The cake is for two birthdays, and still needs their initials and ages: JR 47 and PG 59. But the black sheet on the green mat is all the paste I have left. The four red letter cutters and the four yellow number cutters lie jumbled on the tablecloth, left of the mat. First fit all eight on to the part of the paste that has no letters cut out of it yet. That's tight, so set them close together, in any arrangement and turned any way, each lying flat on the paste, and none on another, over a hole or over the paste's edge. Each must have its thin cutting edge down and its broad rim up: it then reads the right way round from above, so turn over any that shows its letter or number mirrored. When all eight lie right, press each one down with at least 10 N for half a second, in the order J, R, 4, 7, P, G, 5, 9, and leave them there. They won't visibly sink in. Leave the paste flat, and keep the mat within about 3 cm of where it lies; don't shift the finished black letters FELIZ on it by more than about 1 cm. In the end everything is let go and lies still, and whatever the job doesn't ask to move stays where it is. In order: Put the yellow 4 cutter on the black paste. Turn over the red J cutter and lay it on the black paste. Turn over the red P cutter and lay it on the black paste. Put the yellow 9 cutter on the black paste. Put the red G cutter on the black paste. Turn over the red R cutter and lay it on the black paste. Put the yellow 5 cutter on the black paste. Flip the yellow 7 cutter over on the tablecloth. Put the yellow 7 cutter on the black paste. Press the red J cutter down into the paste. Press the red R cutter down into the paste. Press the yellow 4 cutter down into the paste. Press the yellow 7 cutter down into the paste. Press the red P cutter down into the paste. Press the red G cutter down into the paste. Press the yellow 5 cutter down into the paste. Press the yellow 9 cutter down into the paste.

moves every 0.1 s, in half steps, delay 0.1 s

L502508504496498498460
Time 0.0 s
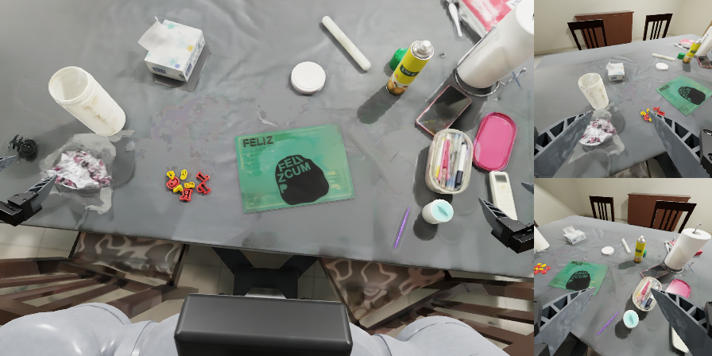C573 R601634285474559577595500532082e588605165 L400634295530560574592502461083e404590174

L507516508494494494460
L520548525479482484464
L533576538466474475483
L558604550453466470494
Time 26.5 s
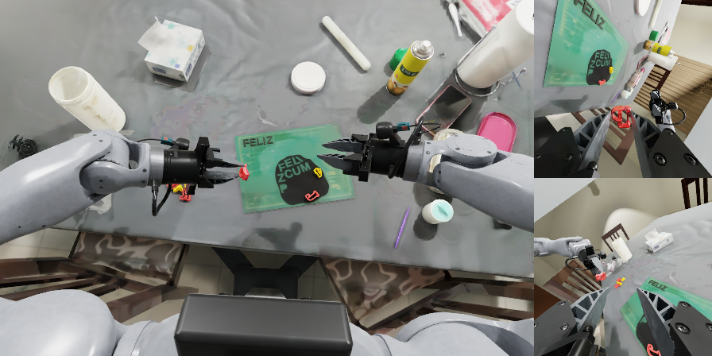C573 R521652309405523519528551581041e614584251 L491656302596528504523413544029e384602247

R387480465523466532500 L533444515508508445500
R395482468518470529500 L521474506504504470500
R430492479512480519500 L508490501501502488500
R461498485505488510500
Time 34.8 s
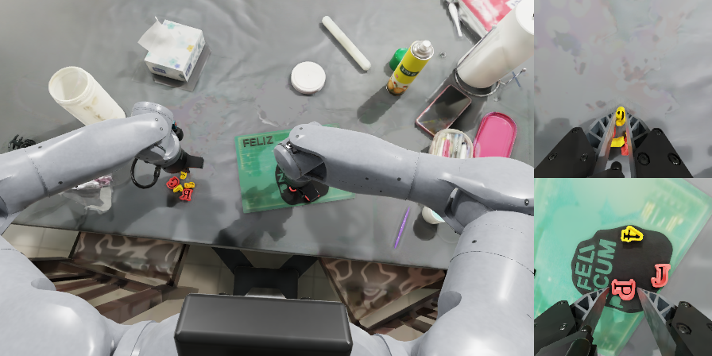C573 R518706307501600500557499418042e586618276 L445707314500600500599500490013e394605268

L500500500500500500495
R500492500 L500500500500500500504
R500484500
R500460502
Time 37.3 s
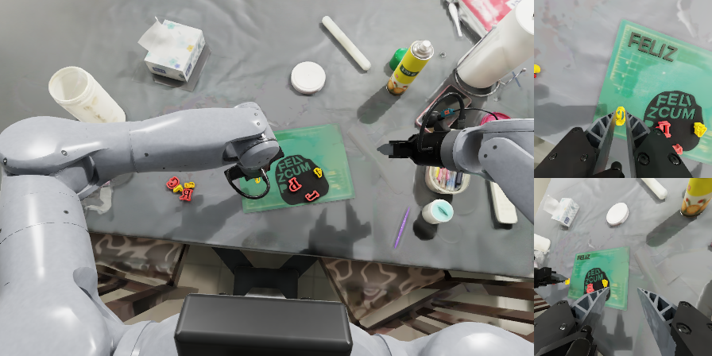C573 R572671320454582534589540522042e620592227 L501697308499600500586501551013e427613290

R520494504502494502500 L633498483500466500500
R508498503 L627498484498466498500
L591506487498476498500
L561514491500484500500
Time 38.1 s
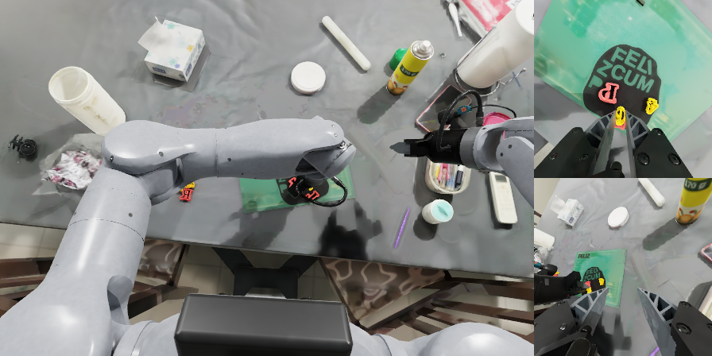C573 R575671320453581534588541525042e620592226 L528702305500600499569501572013e452621292

hold
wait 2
L502506502
L502514502500504498500
L500516500
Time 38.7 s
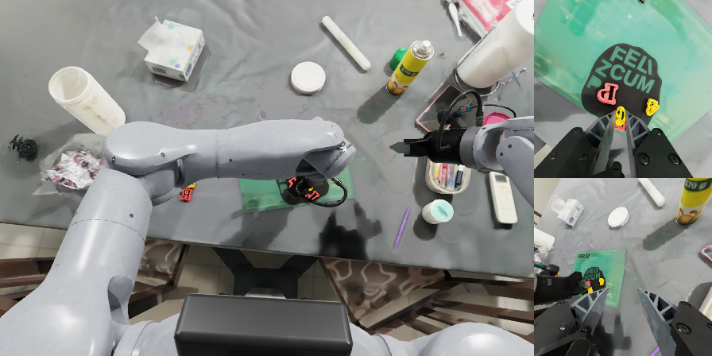C573 R574670320453581534588541525042e620592226 L529703305501600499570500571013e452622292

L498516500
L498514500
L500512498
L500506500
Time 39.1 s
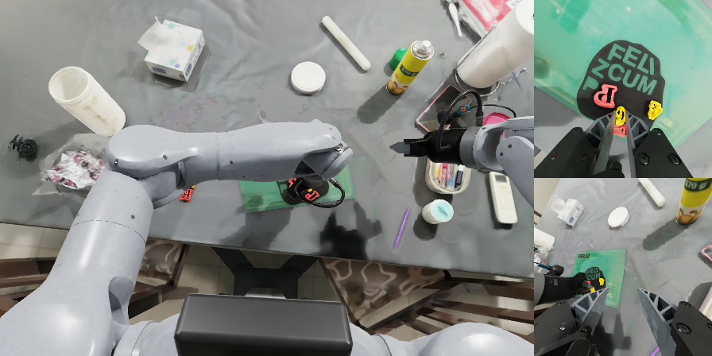C573 R574670320453581534588541525042e620592226 L529706305501600499570500571013e452623291

hold
Le502510496
Le502510496
L500502496
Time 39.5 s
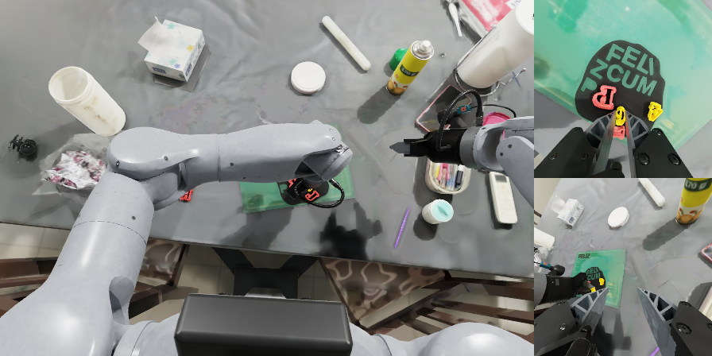C573 R574670320453581534588541525042e620592226 L529706305501600499571500571013e452624290

hold
hold
hold
L500500500500500500514
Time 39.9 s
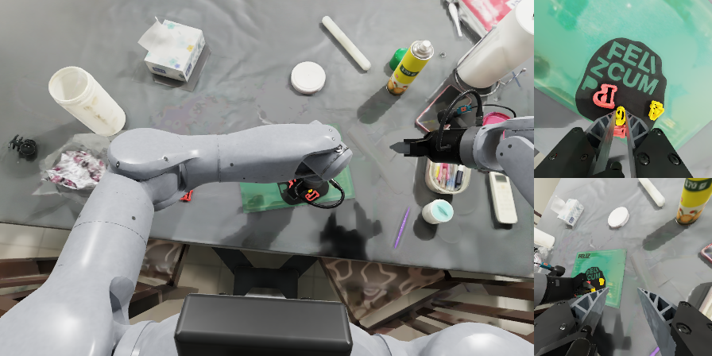C573 R574670320453581534588541525042e620592226 L529706305501600499571500571013e452624290

L500500500500500500511
L500500500498500500507
hold
hold
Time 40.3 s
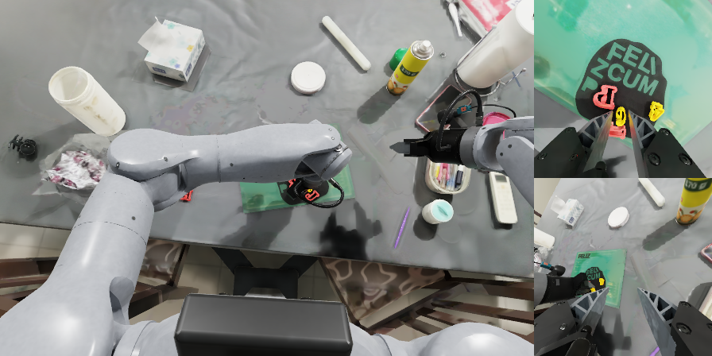C573 R574670320453581534588541525042e620592226 L528706305501600499570501571023e452624290

hold
L502486498
L502472498
L486458503502502500500
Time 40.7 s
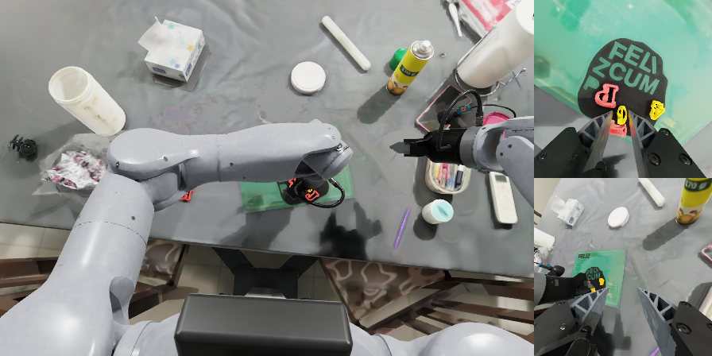C573 R574670320453581534588541525042e620592226 L529704304500600498571501571023e450623291

L470454506502504500500
L431470509502510500500
L396488508502516500500
L368498508500518502500
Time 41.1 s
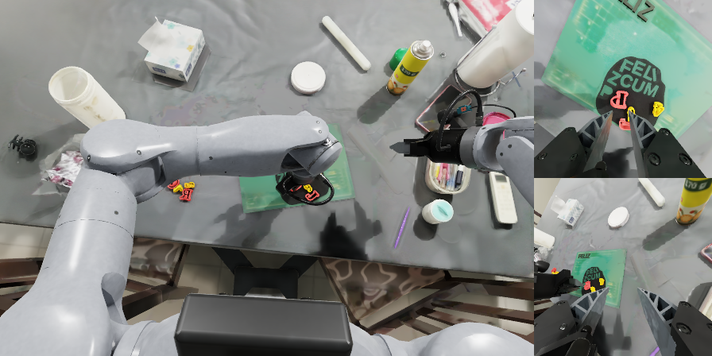C573 R574670320453581534588541525042e620592226 L516698305501600498576501565023e439619291

L362496509502520500500
L358496511502520500500
L358496509500520502500
L358496509502518502500
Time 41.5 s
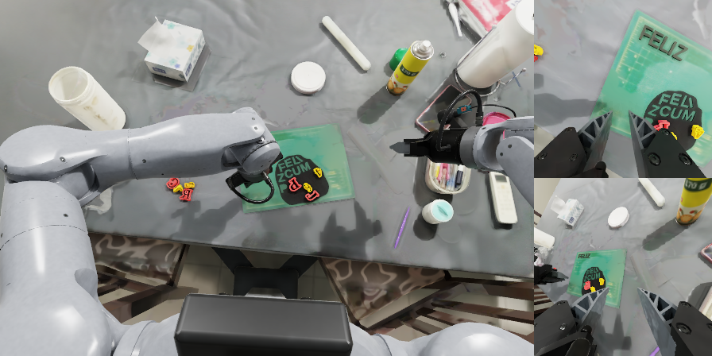C573 R574670320453581534588541525042e620592226 L488697306500600498586501552023e415613284

L358496509502518500500
L356498507500518500500
L358496507502518502500
L362496507502516502500
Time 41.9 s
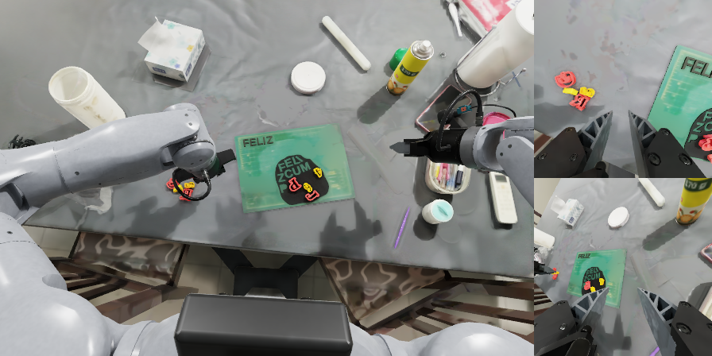C573 R574670320453581534588541525042e620592226 L460697308500600499593500538023e397606271

L366496507500516500500
L398504506500512502500
L428512506502506502500
L468522501
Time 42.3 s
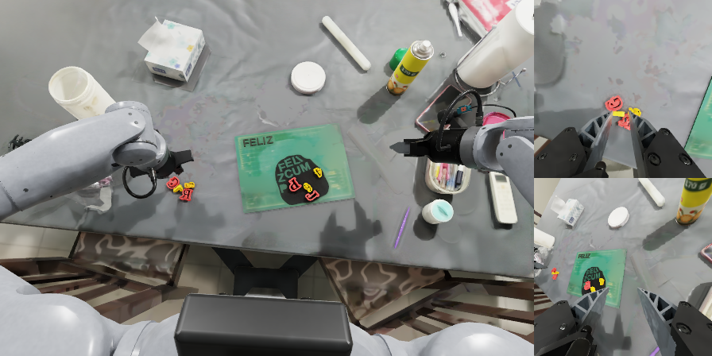C573 R574670320453581534588541525042e620592226 L440697309500600500596499527023e388601260

L486530497
L500520496
L500508498
hold
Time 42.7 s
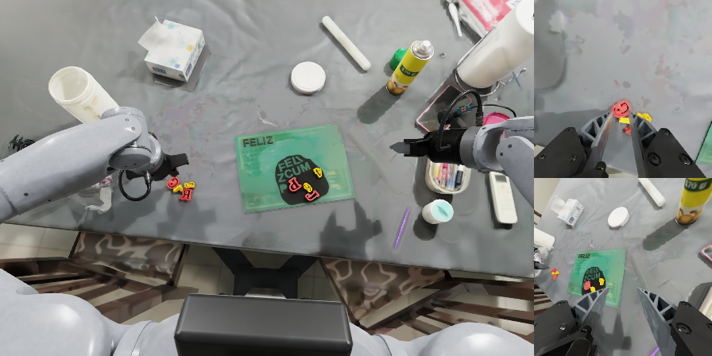C573 R574670320453581534588541525042e620592226 L438701309500600500596500528023e388601259

hold
L500512502500500500518
L498522502500500500518
L498524498498500500510
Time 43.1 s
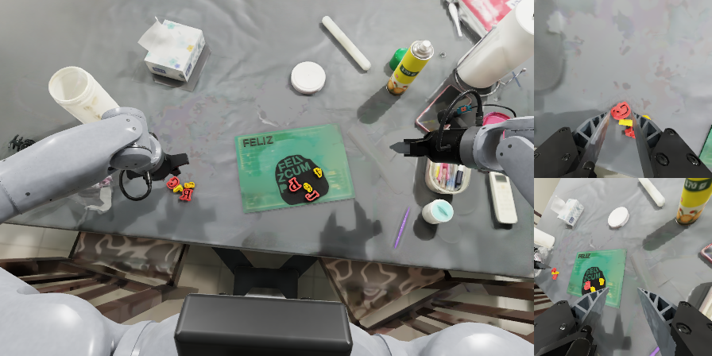C573 R574670320453581534588541525042e620592226 L438703309500600500596500528040e388602260

L500522498
L500520500
L500516498
L500510498
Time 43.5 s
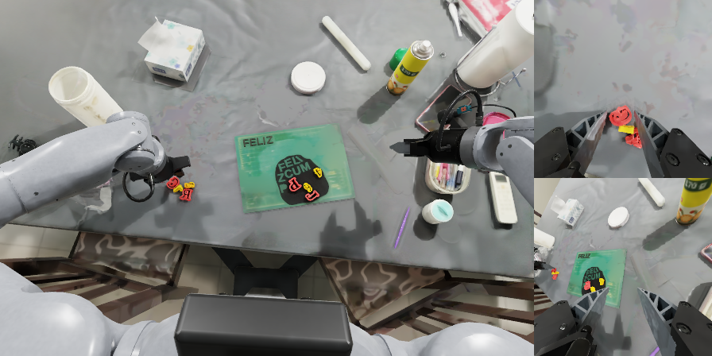C573 R574670320453581534588541525042e620592226 L438707309500600500596500528040e389603261

L500504500
hold
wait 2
L500500500500500500494
L500500500500500500494
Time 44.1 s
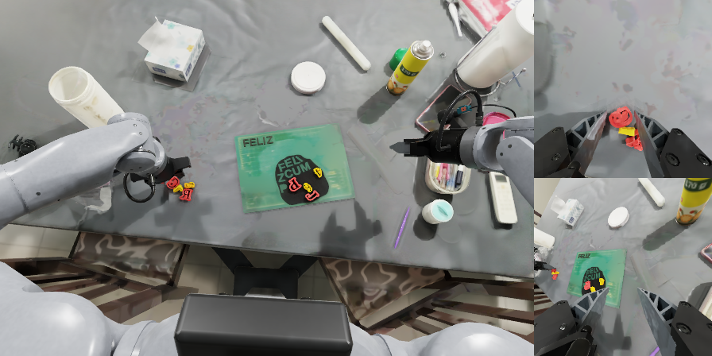C573 R574670320453581534588541525042e620592226 L438707309500600500596500528039e389604261

L500500500500500500488
L500500500500500500488
L500500500500500500488
L500500500500500500494
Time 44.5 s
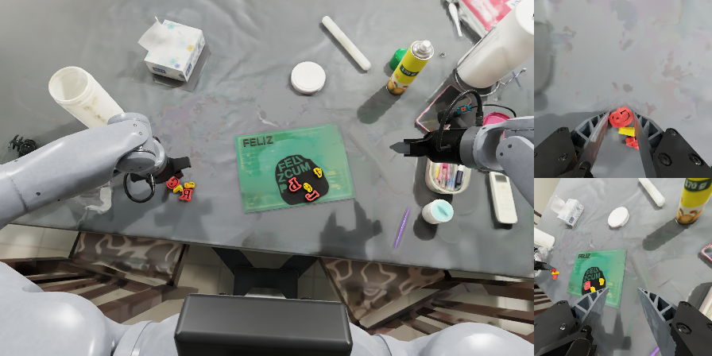C573 R574670320453581534588541525042e620592226 L438707309500600500596500528033e389604261

L500500500500500500494
L500500500500500500494
L500500500500500500504
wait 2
L500488500
L500476500
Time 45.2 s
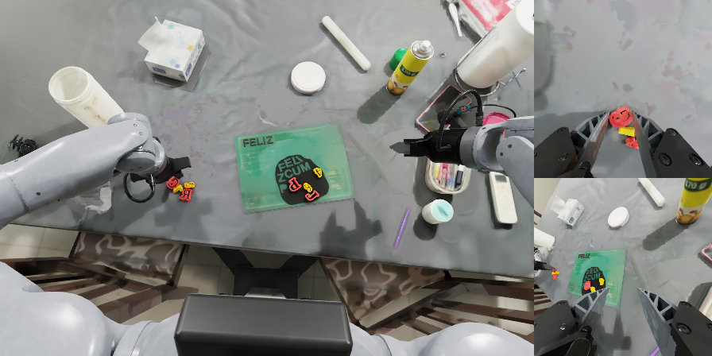C573 R574670320453581534588541525042e620592226 L438707309500600499596500528033e389603261

L510456501500502500500
L520442502502504500500
L561458505502510500500
L594482503502514500500
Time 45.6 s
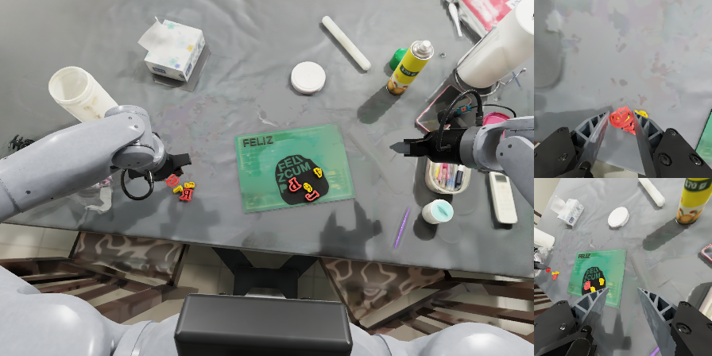C573 R574670320453581534588541525042e620592226 L442699309499600499597501526033e391602263

L626494498500520498500
L634496497500520498500
L639496501500520498500
L638496499500520500500
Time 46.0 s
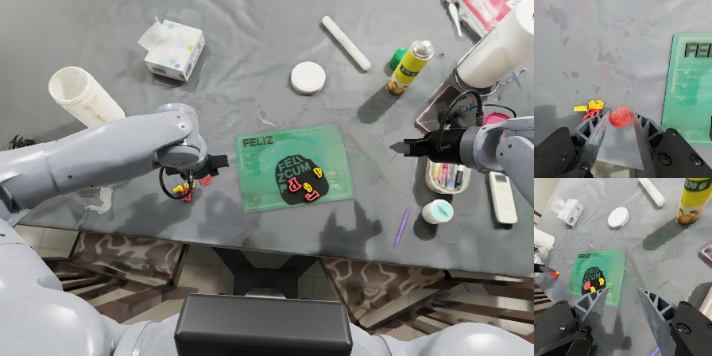C573 R574670320453581534588541525042e620592226 L468698308500600499599500513033e403607276

L638496499500520500500
L638496499500520498500e608502570
L637496501500520498500e615496563
L633494504502522500500
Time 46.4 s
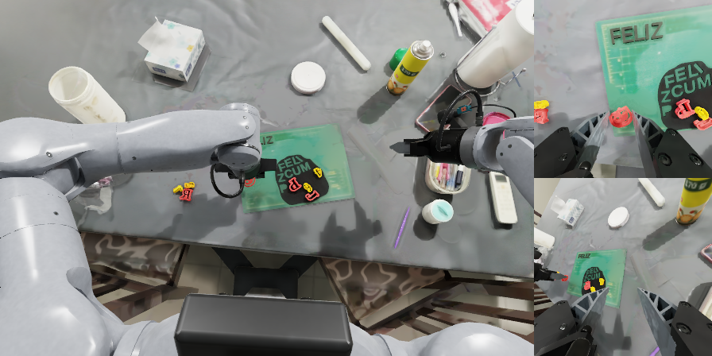C573 R574670320453581534588541525042e620592226 L496698308500600499600500499033e423610289

L634496499502520500500
L636496495500520500500
L632496496500518500500
L628498496500516500500
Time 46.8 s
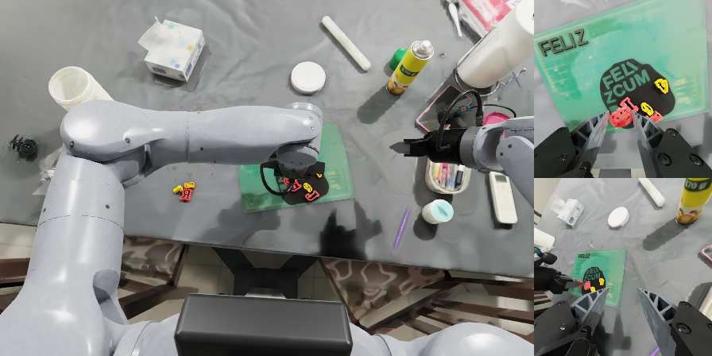C573 R574670320453581534588541525042e620592226 L523697308500600499599500485033e447611295

L594506497500512500500e598498496
L562512497500508500500e568500493
L524522502
L510528499
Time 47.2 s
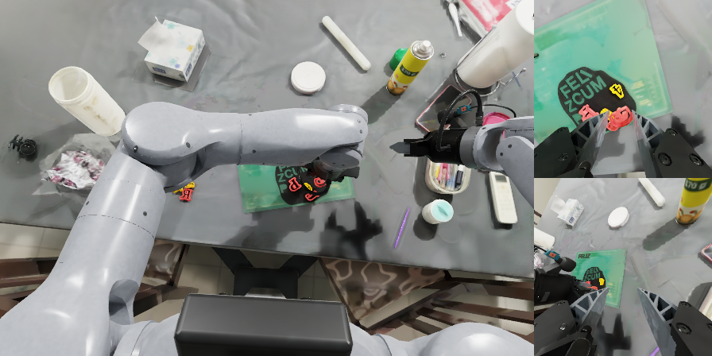C573 R574670320453581534588541525042e620592226 L537699308500600500598500479033e462612295

L500520498
L500506498
hold
hold
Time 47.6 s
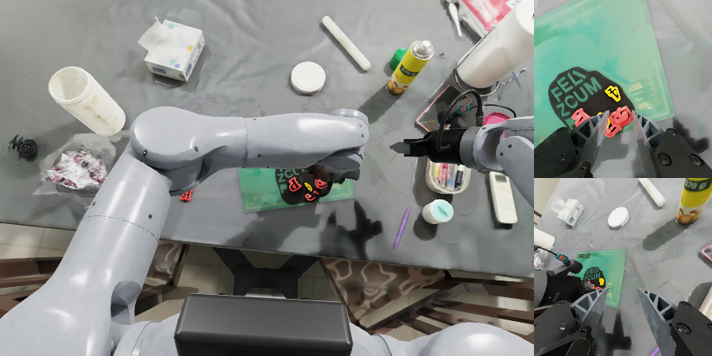C573 R574670320453581534588541525042e620592226 L537702307500600499598500479033e464613294

L500506498498508500500
L500514496498514500500
L500516496498508500500
L500516496
L500514500
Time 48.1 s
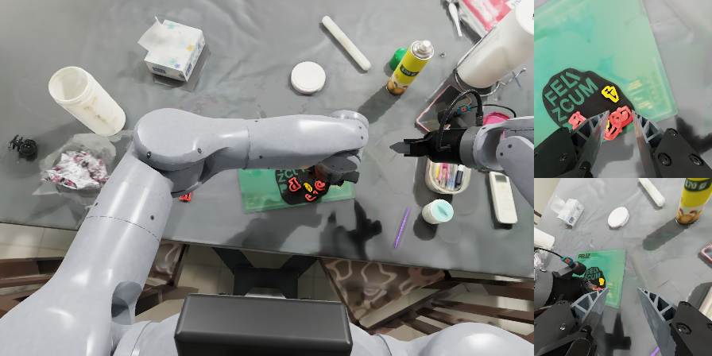C573 R574670320453581534588541525042e620592226 L537705307500600498596500473033e465614293

L500512500
L500506500
hold
hold
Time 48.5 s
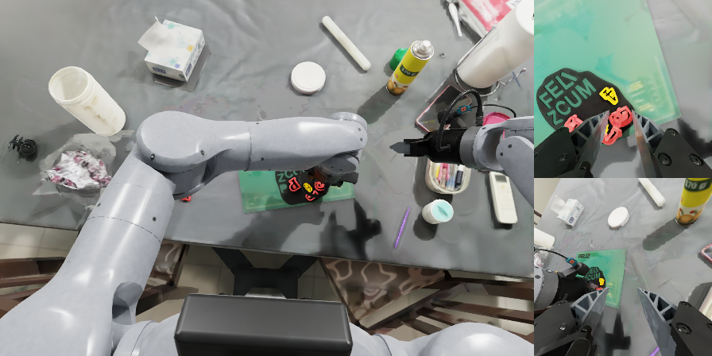C573 R574670320453581534588541525042e620592226 L537706307500600498596500473033e465615293

hold
L500500500500502500514
L500500500500502500506
hold
hold
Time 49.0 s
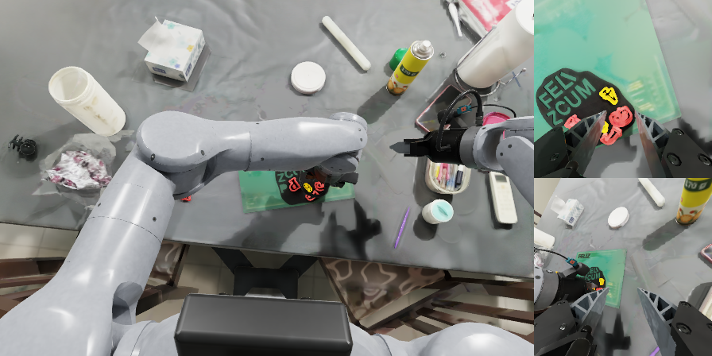C573 R574670320453581534588541525042e620592226 L537706307500600498596500472040e465615293

hold
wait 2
L500488500
L500474500
L486460499
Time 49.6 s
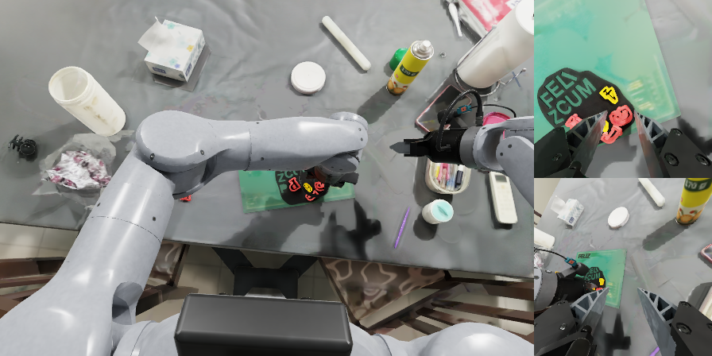C573 R574670320453581534588541525042e620592226 L537704307499600498596500472040e463614294

L472452498500496500500
L430468498502494500500
L395486494502492500500
L367498490500490500500
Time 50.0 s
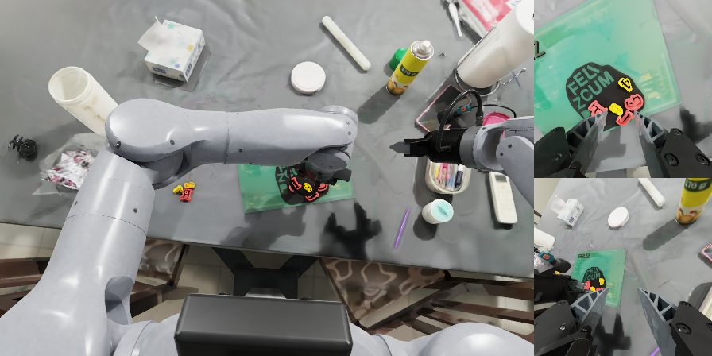C573 R574670320453581534588541525042e620592226 L525698305500600498597500476040e450610295

L361496489500490500500
L359496487500490500500
L361496487500490500500
L361496487500490502500e380462455
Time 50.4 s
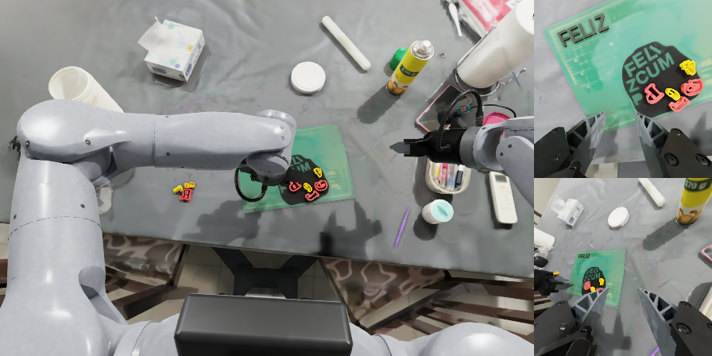C573 R574670320453581534588541525042e620592226 L497697303500600499598500482040e424606291

L361496487500488502500e385458443
L359494489502488500500
L358496485502490500500
L362496485500490500500
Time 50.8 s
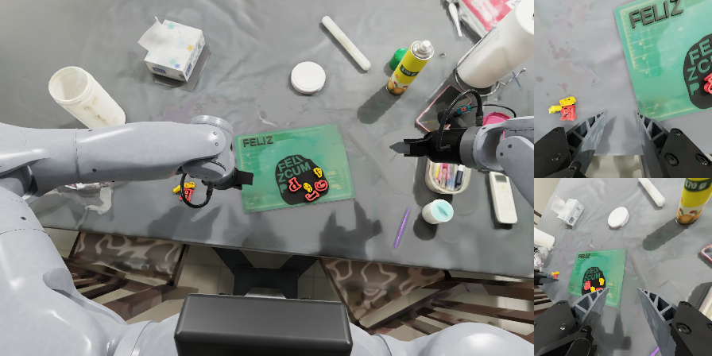C573 R574670320453581534588541525042e620592226 L469697301500600500599500488040e402600278

L369496486500488500500
L401502490500490500500
L433510491500492500500
L467520495
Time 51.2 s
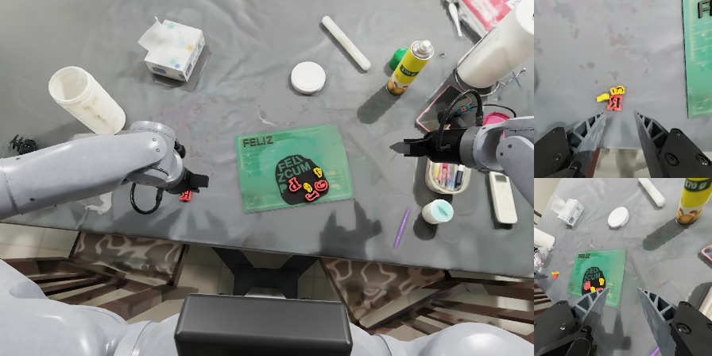C573 R574670320453581534588541525042e620592226 L448697299500600500600500494040e390597264

L488530495
L498520496
L500506496
hold
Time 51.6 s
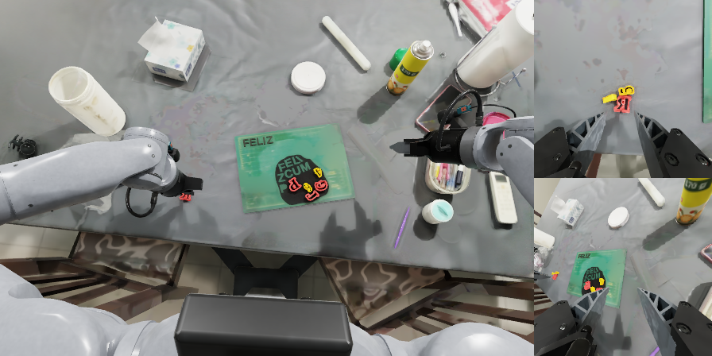C573 R574670320453581534588541525042e620592226 L447701298500600500600500495040e389597262

hold
L502512500
L502522498
L500524496
L500522498
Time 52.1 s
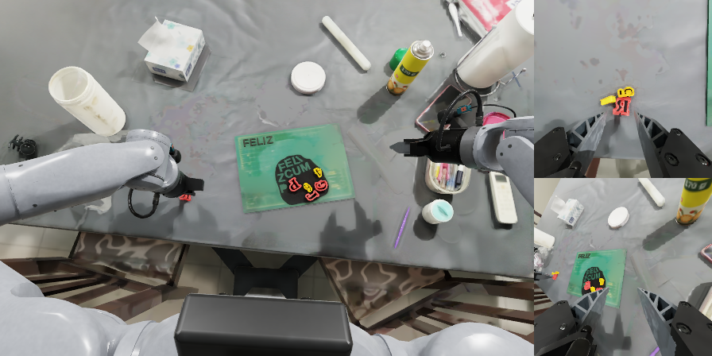C573 R574670320453581534588541525042e620592226 L447704298500600500600500495040e390598263

L500520500
L500518498
L500510498
hold
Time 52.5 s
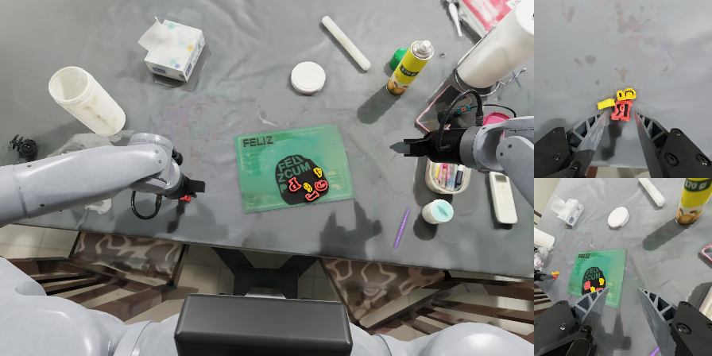C573 R574670320453581534588541525042e620592226 L447707298500600500600500495040e390600264

hold
hold
L500500500500500500494
L500500500500500500494
L500500500500500500488
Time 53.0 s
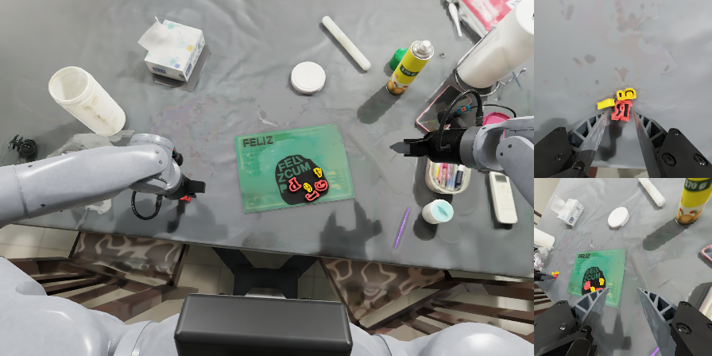C573 R574670320453581534588541525042e620592226 L447707298500600500600500495035e391600264

L500500500500500500488
L500500500500500500488
L500500500500500500488
L500500500500500500494
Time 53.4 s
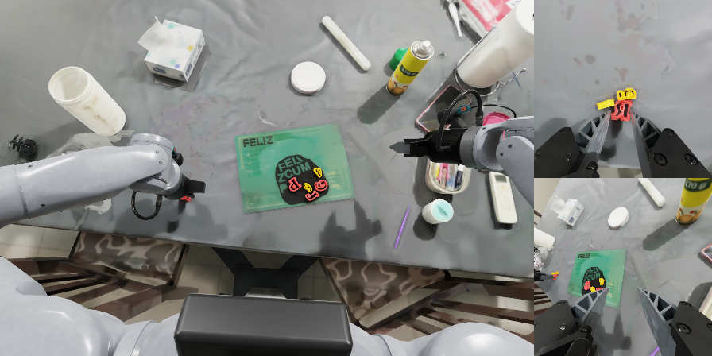C573 R574670320453581534588541525042e620592226 L447707298500600500600500495029e391600264

L500500500500500500494
L500500500500500500494
L500500500500500500504
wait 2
R490498497498502504500 L500486500
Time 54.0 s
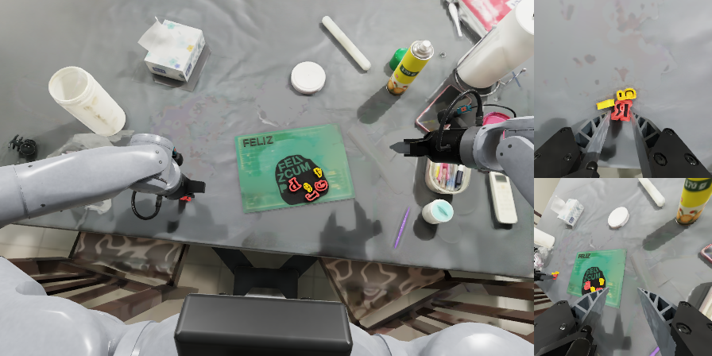C573 R574670320453581534588541525042e620592227 L447707298500600500600500495029e390599264

R482494495494502506500 L500474500
R449486488484500521500 L510448503505506492500
R416476483477500534500 L519428507509510485500
R394468478471500542500 L547418510523522462500
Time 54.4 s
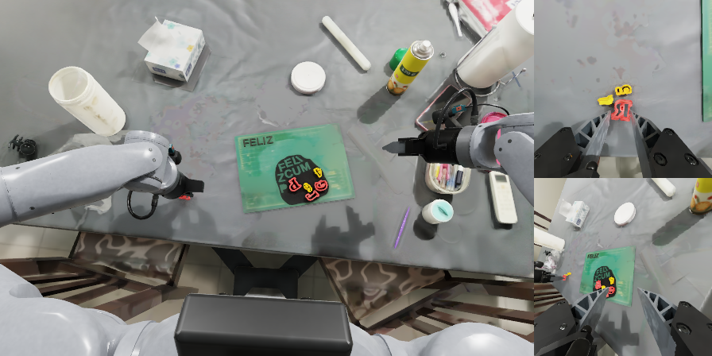C573 R564667318441576526581556518042e620593230 L449699298505600502599495491029e387597258

R384466475466500549500 L573416514537534441500
R380468473464500549500 L577414506541538435500
R379470471464500549500 L577412506541538433500
R377470470464500549500 L581410506542540428500
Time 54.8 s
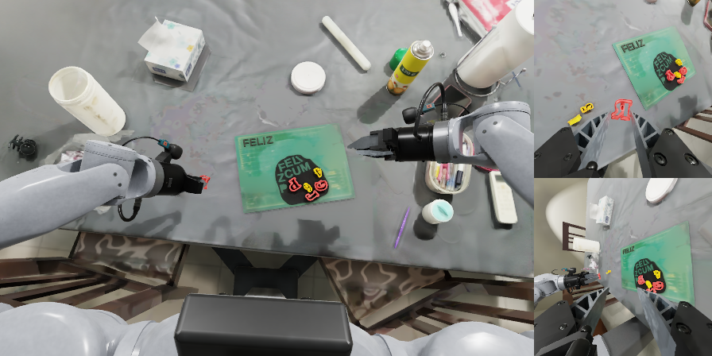C573 R539659313416554510554584499042e618596238 L467680301553582521581459458029e381593243

R379472467462500549500 L585410505544544426500
R379470467462500549500 L581414504544544428500
R377470468462500549500e475524560 L579420506541542433500
R387474469465498545500e473524558 L577428506537540437500
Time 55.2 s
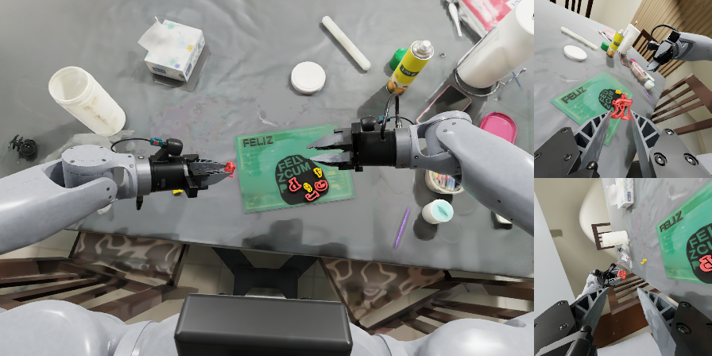C573 R515651308402520502519594473042e615602247 L485660303593533517533447422029e382595245

R397476472471498538500 L573432506537538439500
R432482483482500526500 L550458504525526460500
R463496483489498513500 L530484504513514481500
R486500495496500506500 L512492503503504492500
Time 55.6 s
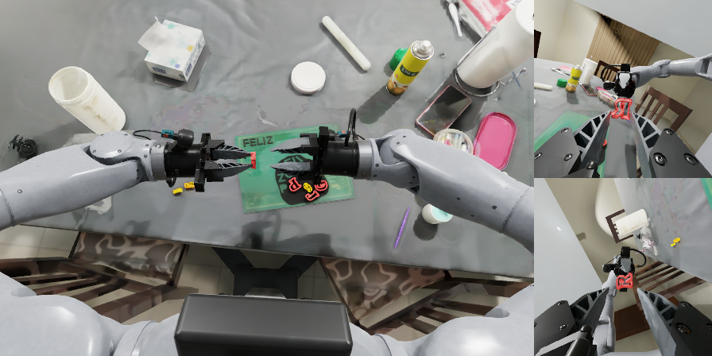C573 R501647304400501500501592460042e611606254 L496650303600501501501459409029e387600258

R494502496 L504498502
hold
hold
hold
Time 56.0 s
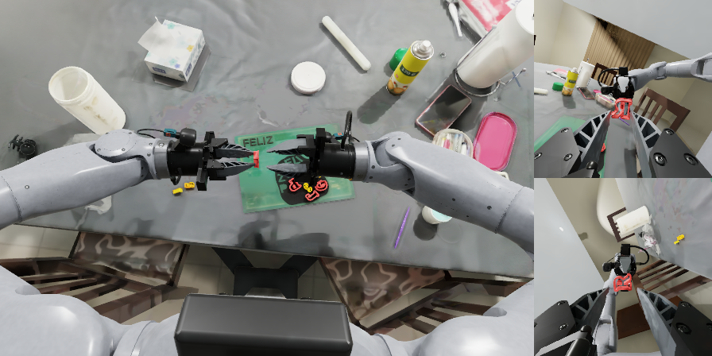C573 R500647304400500500500591459042e610607255 L496649304600500501501458409029e388601260

R492500501
R484500501500500498500
R478500500
R476498500
R480498498
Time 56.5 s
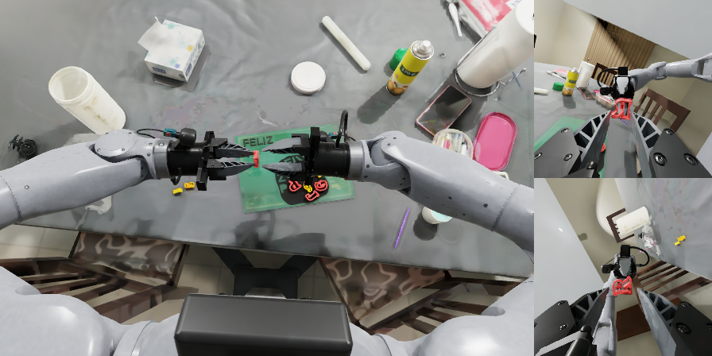C573 R497647304400501500501591459042e609607256 L496649304600500501501458409029e388601260

R484498497
R492500499
hold
Re498492506
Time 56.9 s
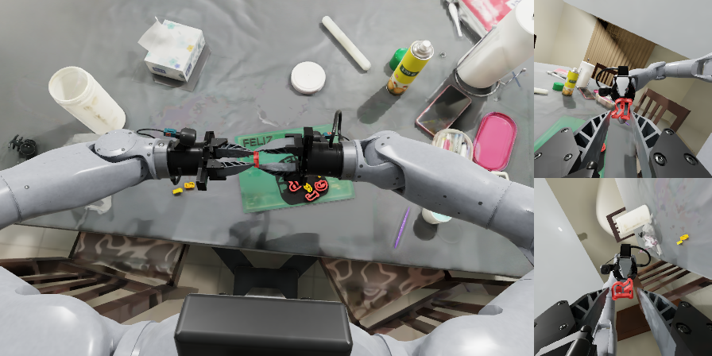C573 R495647304400500500501591459042e608607258 L496649304600500501501458409029e388601260

Re498492506
hold
hold
R500500500500500500494
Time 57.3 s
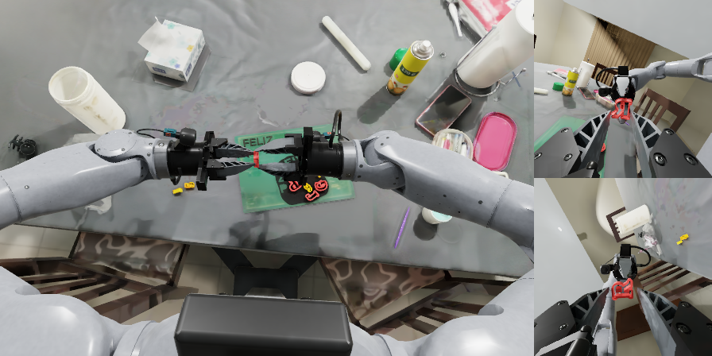C573 R495647304400501500501591459042e608607258 L496649304600500501501458409029e388601260

R500500500500500500494
R500500500500500500488
R500500500500500500488
R500500500500500500488
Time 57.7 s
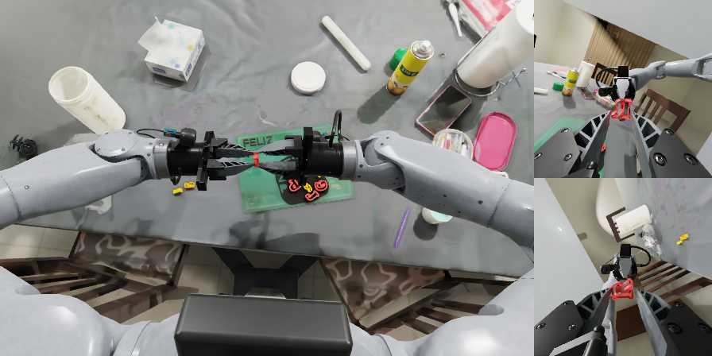C573 R495647304400500500500591459031e608607258 L496649304600500501501458409029e388601260

R500500500500500500488
R500500500500500500494
R500500500500500500494
R500500500500500500494
